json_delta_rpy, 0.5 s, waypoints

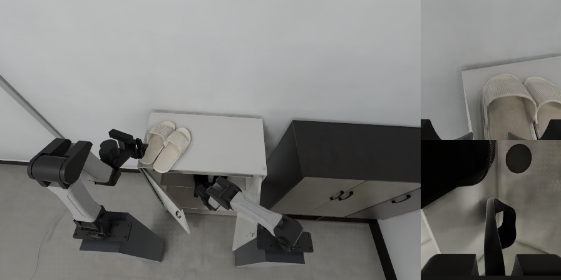R 357 -124 -360, 83 -17 -52, 52 -6 85, 8. L 367 268 54, 90 -33 -30, -33 -94 5, 47. Camera -112 -47 908, 52 1 -85, 5 -100 2

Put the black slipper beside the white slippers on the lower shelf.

{"right": {"position": {"x": 4.0, "y": 1.9, "z": -1.1}, "rotation": {"roll": 1.0, "pitch": -0.4, "yaw": 0.1}, "grip": 0.00}, "left": {"position": {"x": -1.0, "y": 3.2, "z": -2.5}, "rotation": {"roll": 0.2, "pitch": 0.2, "yaw": 0.6}, "grip": 0.65}}
